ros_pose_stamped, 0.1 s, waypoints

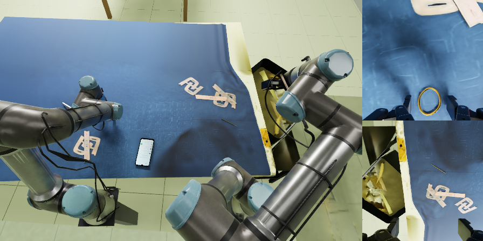R 375 -407 419, 46 1 -89, 0 100 2, 88. L 493 383 12, 0 0 -100, 34 94 0, 57. Camera -120 -37 1059, 49 0 -87, -1 -100 0
right_pose: {position: {x: 0.3751, y: -0.4069, z: 0.4193}, orientation: {x: 0.003, y: 0.971, z: 0.008, w: 0.238}}
right_gripper: {position: 0.0875}
left_pose: {position: {x: 0.4929, y: 0.3834, z: 0.0116}, orientation: {x: -0.172, y: -0.985, z: -0.001, w: 0.001}}
left_gripper: {position: 0.0567}

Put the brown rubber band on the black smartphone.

left_pose: {position: {x: 0.4928, y: 0.3834, z: 0.0103}, orientation: {x: -0.171, y: -0.985, z: -0.002, w: 0.002}}
left_gripper: {position: 0.0149}
